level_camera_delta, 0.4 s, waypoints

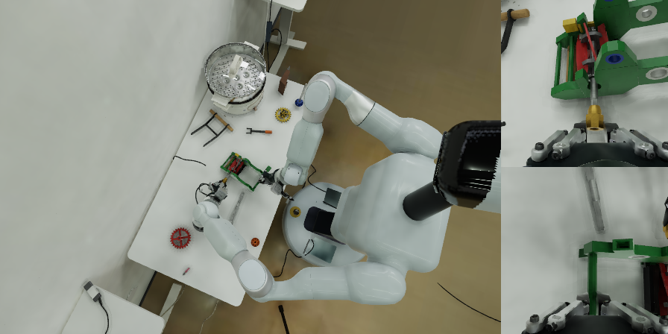R 40 1298 234, -47 88 4, -72 -40 57, 11. L -140 1300 229, 15 81 57, 76 28 -59, 20. Camera 1336, 0 97 23, 100 0 0

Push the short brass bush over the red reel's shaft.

R500500500500500500489 L507500509500500500480
